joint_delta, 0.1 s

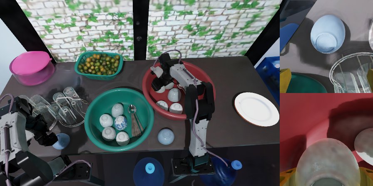R joints 13 120 102 -55 -6 -20, 456 -188 96, 25 17 -95, 56 -83 0, 67. L joints 32 67 60 -81 5 -100, 156 390 148, 6 -7 -100, 74 67 0, 93. Camera -125 -46 865, 57 -1 -82, -4 -100 -1

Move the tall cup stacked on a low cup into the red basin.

R497489487515490490459 L500500500500500500499
